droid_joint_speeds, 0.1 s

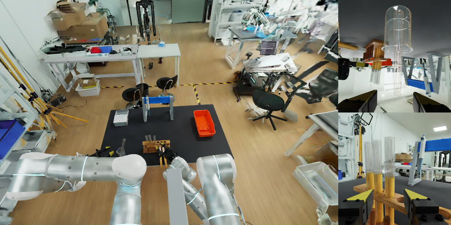R joints -9 115 -47 127 -19 103 -84, 597 70 106, 78 63 1, 63 -78 0, 43. L joints 109 93 68 108 -36 19 -108, 553 446 160, 57 -81 -14, 82 57 0, 44. Camera -112 23 1243, 69 -5 -72, -8 -100 -1

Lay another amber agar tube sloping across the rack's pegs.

[0.26, -0.38, 0.07, -0.25, 0.04, 0.14, 0.02, 0.55, 0.00, 0.00, 0.00, 0.00, 0.00, 0.00, 0.00, 0.47]
